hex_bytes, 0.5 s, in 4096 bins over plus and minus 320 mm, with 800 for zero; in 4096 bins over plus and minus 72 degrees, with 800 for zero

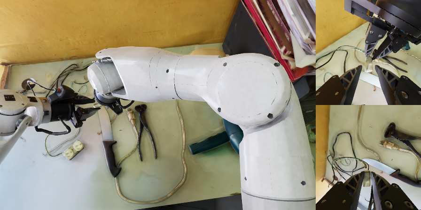R -184 665 305, -30 94 14, 53 29 -80, 18. L -216 663 289, 64 67 37, 58 -11 -80, 34. Camera 799, 0 91 40, 100 0 0

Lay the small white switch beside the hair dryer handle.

7FB7FB7FC800800800FFF8067FF76E8008008008F1
